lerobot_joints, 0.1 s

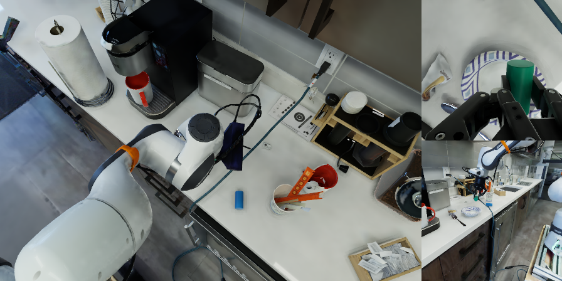R joints -57 9 63 -127 -2 142 -120, 583 71 114, 17 13 -98, -79 -57 -21, 28. Camera 323 -171 944, 34 30 -89, 67 -75 0
{"j1.pos": -56.8, "j2.pos": 8.7, "j3.pos": 62.6, "j4.pos": -126.5, "j5.pos": -2.4, "j6.pos": 142.2, "j7.pos": -120.3, "grip.pos": 32}

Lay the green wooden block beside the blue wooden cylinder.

{"j1.pos": -61.5, "j2.pos": 3.1, "j3.pos": 62.6, "j4.pos": -127.6, "j5.pos": 3.2, "j6.pos": 137.7, "j7.pos": -123.7, "grip.pos": 0}
